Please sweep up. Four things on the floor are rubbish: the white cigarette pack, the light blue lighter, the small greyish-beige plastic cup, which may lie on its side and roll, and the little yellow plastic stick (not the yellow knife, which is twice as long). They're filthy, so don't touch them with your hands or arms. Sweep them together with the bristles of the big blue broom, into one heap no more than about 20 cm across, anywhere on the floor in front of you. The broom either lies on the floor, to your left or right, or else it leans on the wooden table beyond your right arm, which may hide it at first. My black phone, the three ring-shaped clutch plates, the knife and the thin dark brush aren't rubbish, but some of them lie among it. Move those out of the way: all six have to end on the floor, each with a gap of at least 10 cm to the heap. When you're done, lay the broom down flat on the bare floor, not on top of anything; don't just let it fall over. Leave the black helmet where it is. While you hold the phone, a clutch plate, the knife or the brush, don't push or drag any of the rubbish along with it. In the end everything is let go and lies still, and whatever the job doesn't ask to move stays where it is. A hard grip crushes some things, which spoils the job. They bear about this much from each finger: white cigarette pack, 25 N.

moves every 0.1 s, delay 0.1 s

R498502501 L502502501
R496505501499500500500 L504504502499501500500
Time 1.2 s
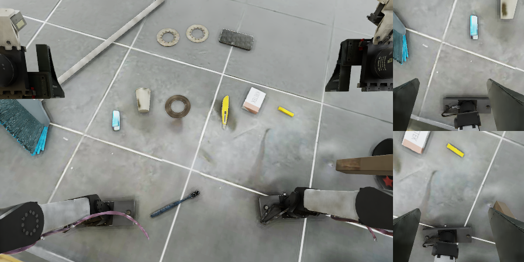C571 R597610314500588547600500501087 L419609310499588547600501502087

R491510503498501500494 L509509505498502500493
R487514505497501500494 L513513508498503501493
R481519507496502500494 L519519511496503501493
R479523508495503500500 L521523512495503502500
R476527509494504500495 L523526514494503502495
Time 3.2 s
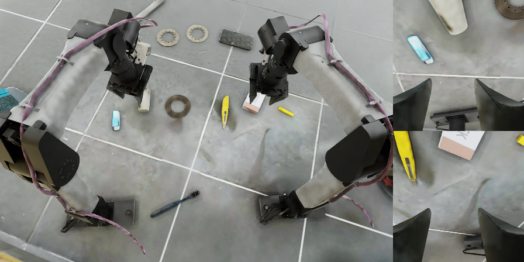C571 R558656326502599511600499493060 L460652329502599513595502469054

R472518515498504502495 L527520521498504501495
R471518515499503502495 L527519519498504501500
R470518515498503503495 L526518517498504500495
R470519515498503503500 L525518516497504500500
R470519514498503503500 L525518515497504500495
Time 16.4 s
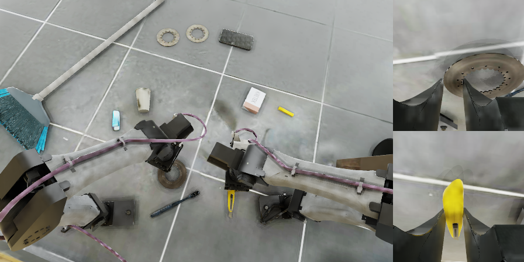C571 R537681259498600500599502489021 L481681278504600502588497453025

R505514497 L491515490496500505490
R506515497 L493512492497500504490
R507513496498500497490 L497506496
R507510496498500497490 L499502498
R506508497499500497490
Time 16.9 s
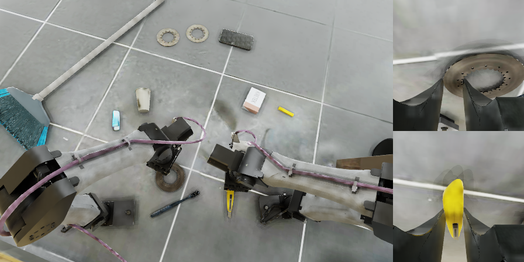C571 R538683259498600500599502489021 L479685276500600499589499454025

R505508497
R505508497
R505507498
R505506498499500497532 L500500501500500501518
R503504499499500499532 L500500501500500501518
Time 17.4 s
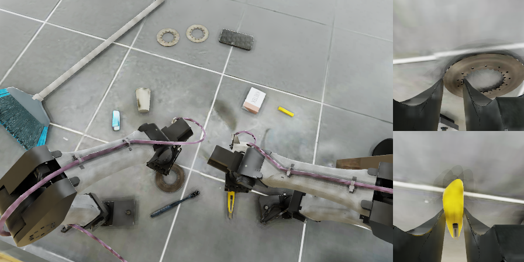C571 R538684259499600500599501489024 L478685276500600499589499454025

R502502500500500499526 L500500501500500500516
hold
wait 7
R500496501 L501496501
R500493501 L501492501
R498486500501499501500 L500486502
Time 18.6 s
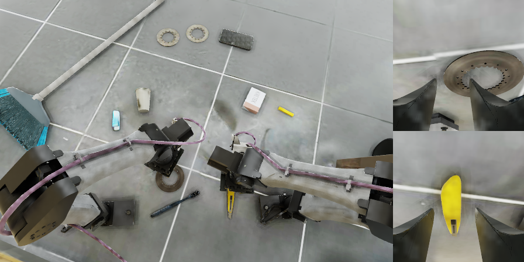C571 R539685258501600499599499489052 L478685275500600498589500454042

R495479499502498503500 L500480505502501500500
R490471495504495505500 L497474510503501499500
R487466492506492507500 L493471515504501499500
R488467485507488507500 L486473521505501501500
R489469480509485507500 L480476524506502502500
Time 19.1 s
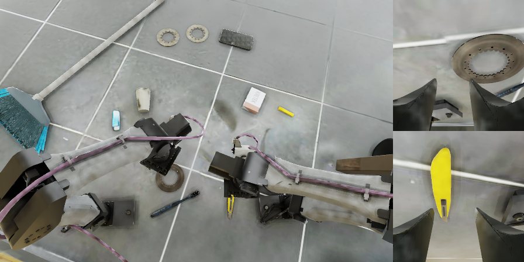C571 R541677252503600500600497499052 L474678277495600497589503454042

R490473475509483507500 L474481527506503503500
R490475474509484508500 L470482529507504504500
R491477475509485508500 L468483530507505505500
R491477475509485508500 L466483530507505506500
R491477474509485508500 L465483531507505506500
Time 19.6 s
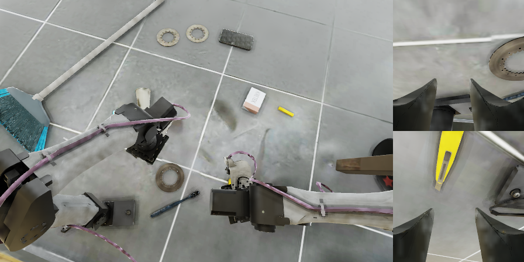C571 R542670239499600509596498527052 L462673286488599501588511454042

R490476474508485508500 L465483531506505507500
R490476473508486508500 L465484530506506507500
R490477473508486508500 L465485530506506507500
R491479475507488507500 L463488529506505508500
R491482478506489506500 L463489530506505508500
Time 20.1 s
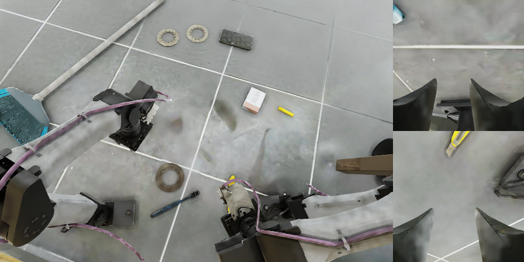C571 R542664227493598517587498549052 L450670295480598506586520452042

R491485484504493506500 L463491530505505509500
R491487489503495506500 L463493531505505509500
R492490495502498505500 L462495531504505509500
R492492497501499504500 L462496530504505509500
R492492498501500504500 L462496530503505509500
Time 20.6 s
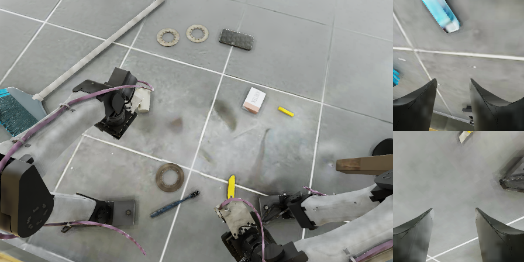C571 R542662222488597520582498557052 L435668306471595513582531452042

R492492498500500504500 L462496529503505510500
R492492498500500504500 L462496529503505510500
R493492499500500503500 L461496528502505510500
R494494499 L461495528502504510500
R497497500 L461496528502504510500
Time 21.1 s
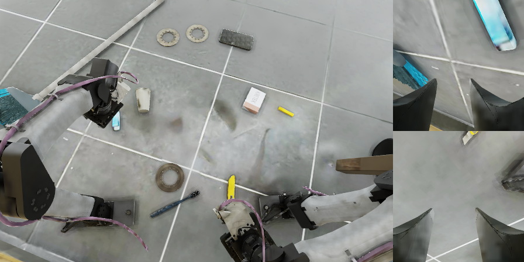C571 R541661222486597520582499557052 L421668317462591519577542452042

L462497528502504509500
L462497527502504509500
L461499526502504509500
L462500526502504510500
L463501525501504509500
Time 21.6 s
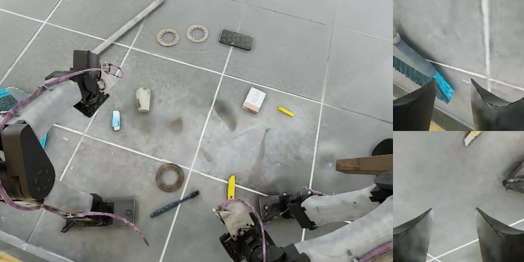C571 R540660222486597521582500557052 L406669328454585525571552453042

L465502523500503509500
L466502523500503508500
L467502522501503508500
L468502522501503508500
L468502521501502508500
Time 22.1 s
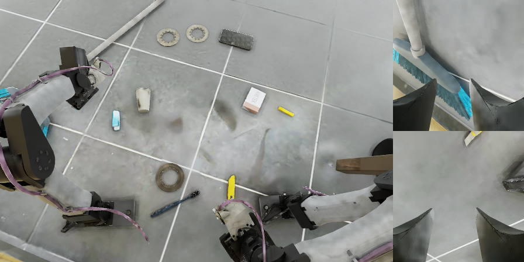C571 R540660222486597521582500557052 L393671337447580529564560453042

L477501515500502506500
L479501513500502505500
L480500514500502505500
L479500515501501505500
L484500510500500504500
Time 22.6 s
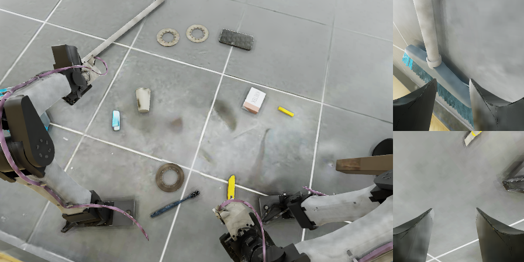C571 R540660222486597521582500557052 L384673343442575532559566453042

L486500508500500503500
L487499509501500503500
L486499510501500503500
L487500509
L488500508501500502500
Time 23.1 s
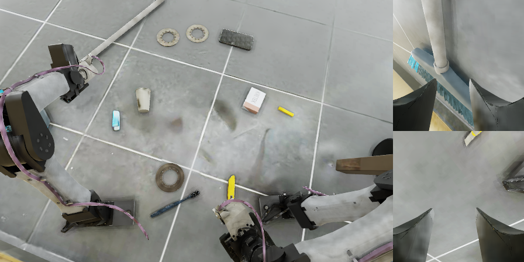C571 R540660222486597521582500557052 L381674346440573532557567452042

L488500508
L488500508501500503500
L490500507
L493500505
L494499503
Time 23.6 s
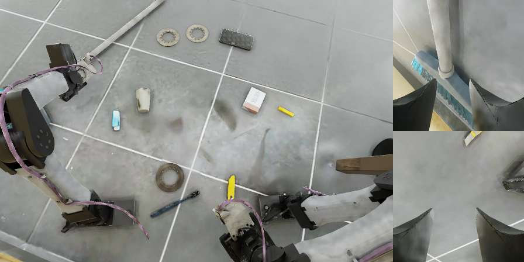C571 R540660222486597521582500557052 L379674347439572533555569452042

L494498504
L494498503
L494498504
L495499502
L497500501
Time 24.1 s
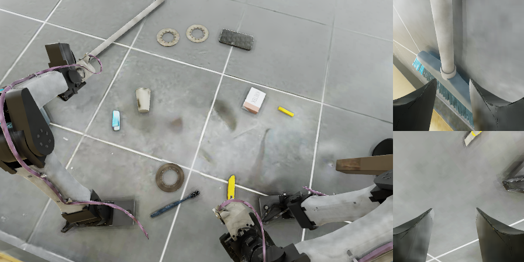C571 R540660222486597521582500557052 L377674348438571533555569453042

hold
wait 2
L496501502
L492503503
L485507504501501500500
L481510505501501501500
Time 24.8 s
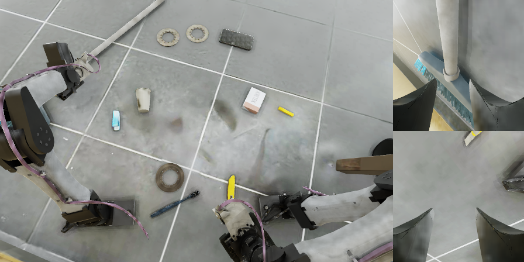C571 R540660222486597521582500557052 L375674349437570534554570454042

L487509503
L491511504499502499500
L494510507500503498500
L494510507500503498500
L495511505499502498500
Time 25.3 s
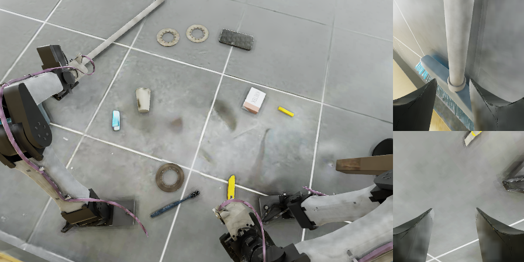C571 R540660222486597521582500557052 L368678350435569534553572455042

L497510506500502498500
L498509506500502498500
L498509506500502498500
L500507505500502498500
L500507504501502498500
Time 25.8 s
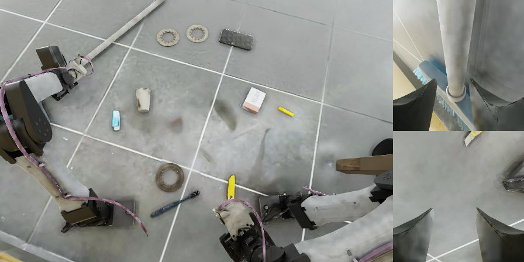C571 R540660222486597521582500557052 L366680351435569533553572455042

L500507505501502498500
L500506503500502497500
L501506502500502497500
L503504502500502497500
L504504502500502498500
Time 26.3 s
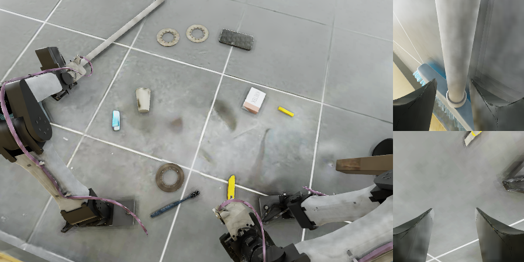C571 R540660222486597521582500557052 L365681352435569533553572455042

L504504502500502498500
L504504502500502498500
L504504502
L503503501
L503503501
L503503501
L503503501
L503503501
L503503501
L502503501
L502503501
L502503501500501498483
L502503500500501498483
L500501499500500500490
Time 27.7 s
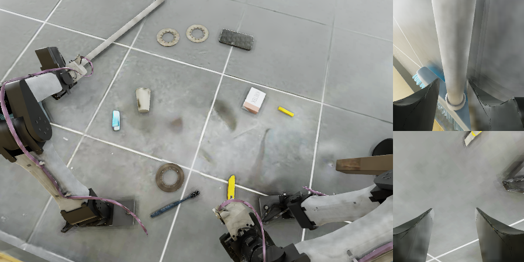C571 R540660222486597521582500557052 L366683353439571536554570454025

L498497496499498502500
L497497495499497503500
L497497496499498502500
L497497496499498502492
L497497496499498502492
L498498497499498502495
L498497497
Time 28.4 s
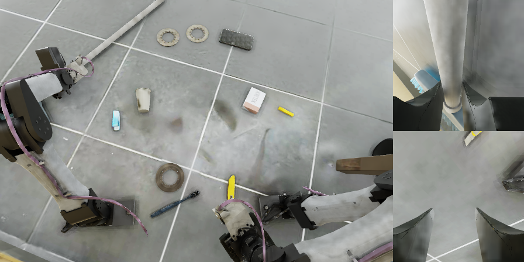C571 R540660222486597521582500557052 L366683353439571536554570454021

L498497497
L497497497
L498497498500499502480
L498497499
L499498500
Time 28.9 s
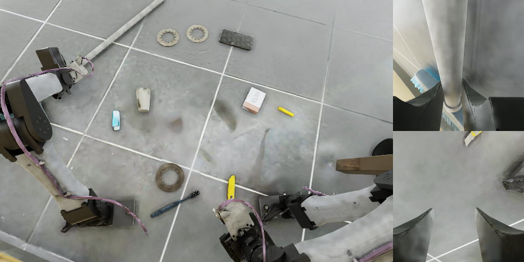C571 R540660222486597521582500557052 L366683353438571535554570454020

L499498500
L499498499
L498498499
L499498500
hold
hold
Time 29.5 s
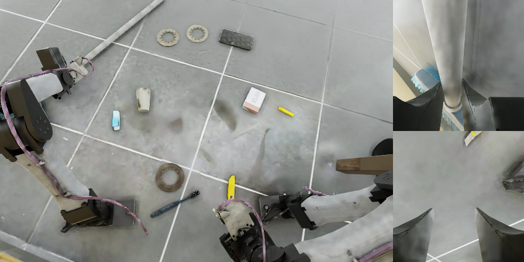C571 R540660222486597521582500557052 L366683352438570535554571454020

hold
L499495500
L499492500500500499490
L503482500501500498490
L506473501501501497490
L515458504505502495490
L523448509508504495490
L534438515513505494490
L545433520518507492490
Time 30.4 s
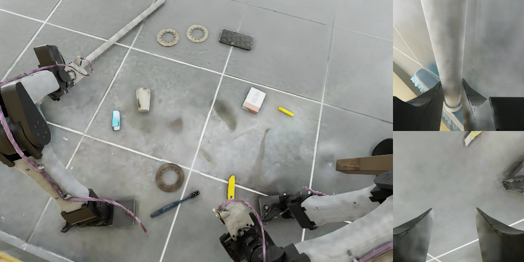C571 R540660222486597521582500557052 L370677348440575530557565450020

L552433520521507489490
L555439516521507487490
L554452510518507486490
L552462507516507485490
L547469506514506485490
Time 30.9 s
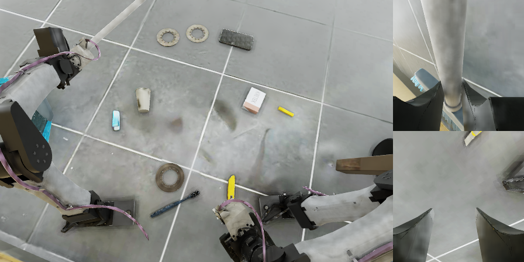C571 R540660222486597521582500557052 L388658351449573546558569457020

L547469506514506485490
L548466506515507485490
L546466505514507486490
L547465505514507485490
L549465504514507484490
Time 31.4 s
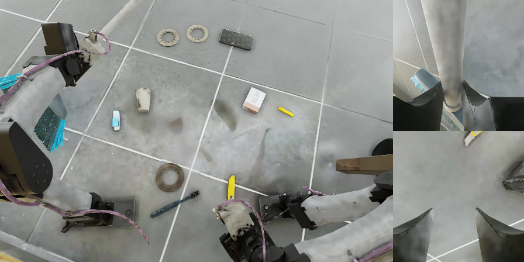C571 R540660222486597521582500557052 L403650351458572555563567460020

L542470503512507486490
L543468502513507485490
L545467500512508484490
L550465499513508483490
L553463500514509482490
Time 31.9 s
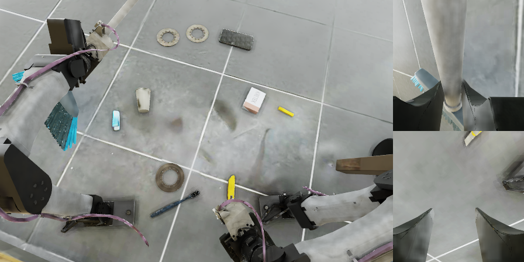C571 R540660222486597521582500557052 L416643351469570564568564463020

L553463499513510481490
L552464497512510481490
L553465495512510481490
L554463494513511480490
L555464491512512479490
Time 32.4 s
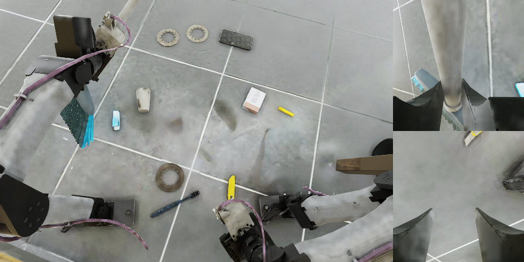C571 R540660222486597521582500557052 L432634349484566573573558464020

L554465489512512478490
L555466489512513478490
L556467488511513477490
L556466488511514477490
L556466487511514476490
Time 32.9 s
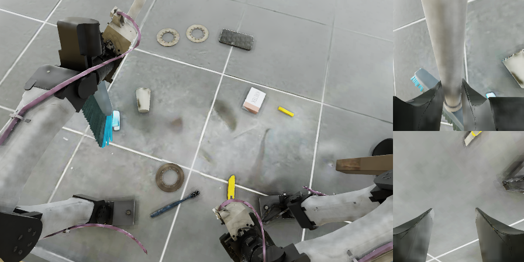C571 R540660222486597521582500557052 L446627346500559581579550463020

L557467486510515475490
L557467485509516474490
L557468484509517474490
L558468483508517475490
L559471482507517476490
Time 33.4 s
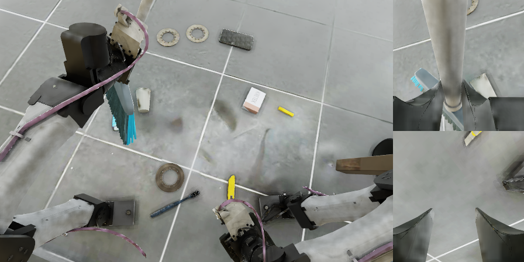C571 R540660222486597521582500557052 L465620343524546586584535458020

L559473483506517478490
L558476483504517480490
L557478483503516482490
L557479484503516483490
L558483486502516484490
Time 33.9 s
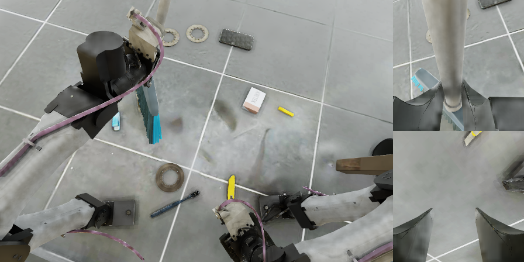C571 R540660222486597521582500557052 L483615340542533585584522450020

L558490488500516485490
L558494488499515486490
L557493488499515486490
L557490489500516485490
L556488490500516485490
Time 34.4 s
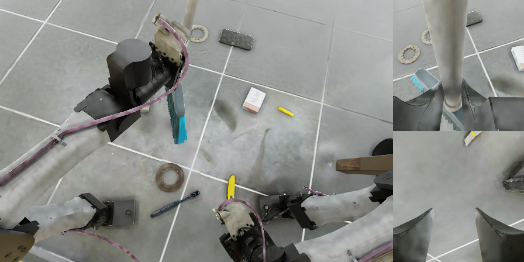C571 R540660222486597521582500557052 L502615338554525580580512442020

L557488489500516486490
L558486488500516486490
L559480489501515486490
L558474489502514486490
L558470490503513487490
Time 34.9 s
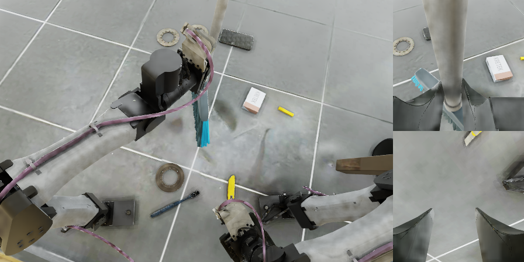C571 R540660222486597521582500557052 L520621337564522574575503434020

L557469490503511488490
L556471491503509489490
L555473492503508490490
L554473492503507490490
L553472493503507490490
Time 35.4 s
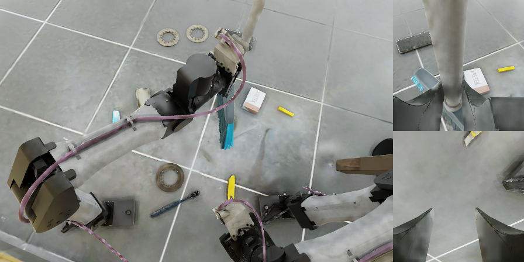C571 R540660222486597521582500557052 L539622336569518570571500429020

L553471492503507490490
L553471493503507490490
L553471492502507489490
L553472492502507490490
L552474491502507490490
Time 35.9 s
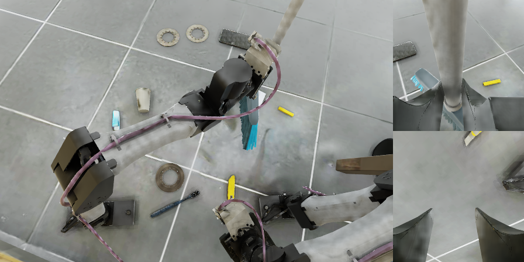C571 R540660222486597521582500557052 L558623335571515568569498428020

L552474490502507490490
L552476490501507491490
L550476490501507491490
L548476490501507490490
L545476490501506489490
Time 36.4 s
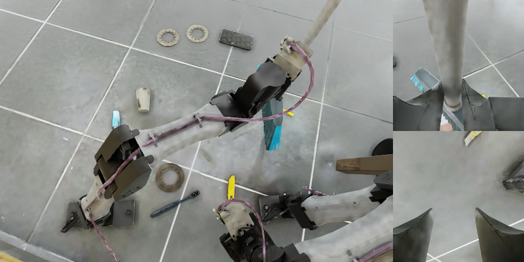C571 R540660222486597521582500557052 L576624335573512567568495427020

L544477490501506488490
L543479490501506486490
L543481490501507485490
L531480490501507488490
L527481489501507488490
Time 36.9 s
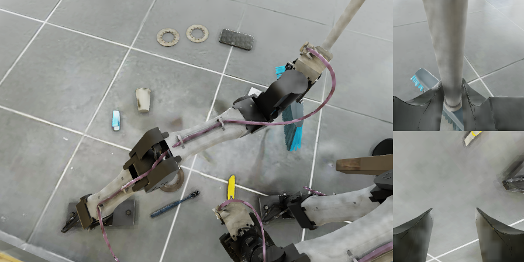C571 R540660222486597521582500557052 L589627335574506567568490427020

L525478490501506488490
L526476490502506487490
L521476488502507489490
L518480487501507491490
L516479488502507492490
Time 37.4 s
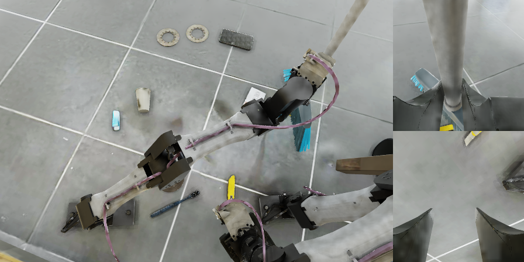C571 R540660222486597521582500557052 L595632336573503568568485428020

L515477488502507492490
L515478488502507492490
L515479488502508493490
L515480487502508493490
L514481487502508493490
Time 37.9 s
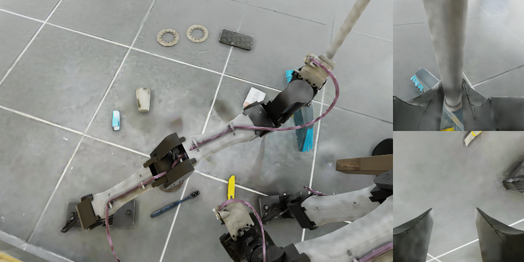C571 R540660222486597521582500557052 L597634336573501568568484428020

L513479487502508494490
L512476486502508494490
L510473486502507494490
L509473486502507494490
L509473487502507494490
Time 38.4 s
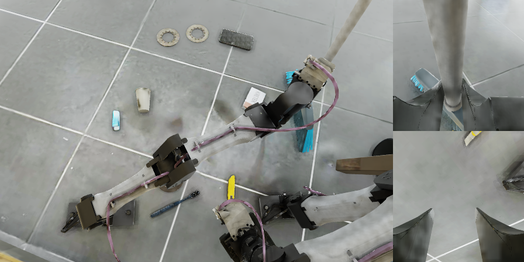C571 R540660222486597521582500557052 L598635336573501568568484428020

L509473487502508494490
L509476488502507494490
L507484490501506496490
L505490493501505497490
L503496496500503499490
